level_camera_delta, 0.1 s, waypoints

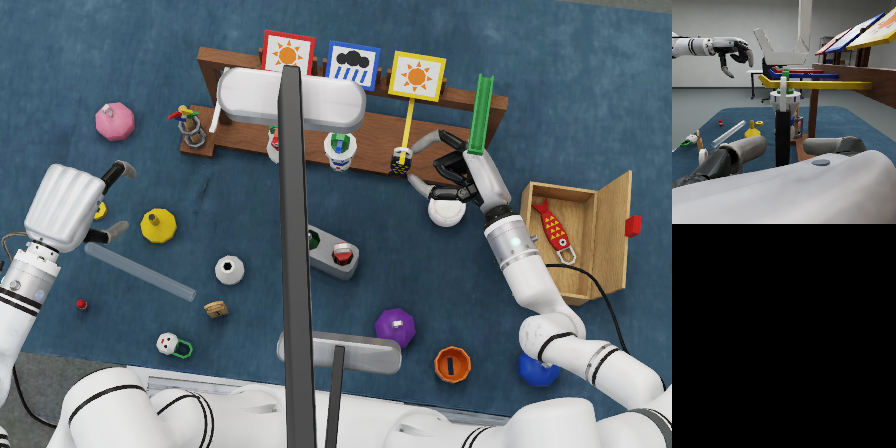R 116 1158 403, -98 1 18, 18 -1 98, 33, tips -2 92 127, -16 121 152, -14 79 81, -30 80 71, -46 83 61. L -294 1114 335, 62 73 27, 20 -48 85, 62, tips 3 79 136, 19 135 150, 18 80 81, 34 81 71, 54 79 71. Camera 1354, 0 97 26, 100 0 0

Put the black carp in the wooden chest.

R490498502500500501499t500500500i500499500 L501500500500501500499t500500500i500501500
